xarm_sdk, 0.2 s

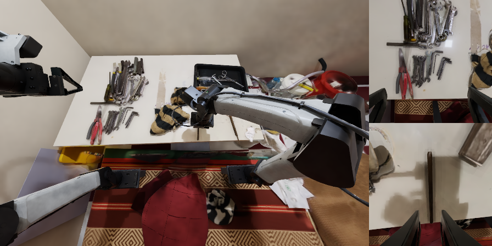R 237 -87 58, 0 0 -100, -12 -99 0, 26. L 281 367 308, 48 0 -88, 1 -100 1, 98. Camera 55 4 562, 37 -3 -93, -3 -100 1
right.set_servo_cartesian([237.2, -86.9, 58.3, 179.9, 0.1, -7.0])
right.set_gripper_position(227)
left.set_servo_cartesian([280.7, 366.6, 307.7, 179.5, -28.5, 0.6])
left.set_gripper_position(850)

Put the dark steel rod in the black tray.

right.set_servo_cartesian([236.4, -88.7, 29.1, 179.3, 0.3, -6.0])
right.set_gripper_position(222)
